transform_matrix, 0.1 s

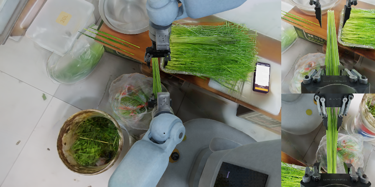R 381 -306 207, -11 23 -97, 89 46 0, 59. L 333 -211 164, 26 -51 -82, -89 -46 0, 31. Camera 311 8 1010, 10 -22 -97, -91 -42 0
right matrix: -0.442 0.890 -0.114 0.381 0.860 0.457 0.227 -0.306 0.255 0.002 -0.967 0.207; gripper: 0.059
left matrix: 0.376 -0.889 0.261 0.333 -0.730 -0.458 -0.507 -0.211 0.570 0.001 -0.822 0.164; gripper: 0.031

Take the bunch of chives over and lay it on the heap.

right matrix: -0.443 0.889 -0.112 0.381 0.859 0.457 0.230 -0.302 0.256 0.006 -0.967 0.199; gripper: 0.060
left matrix: 0.376 -0.889 0.261 0.333 -0.729 -0.458 -0.509 -0.211 0.572 0.000 -0.820 0.164; gripper: 0.020
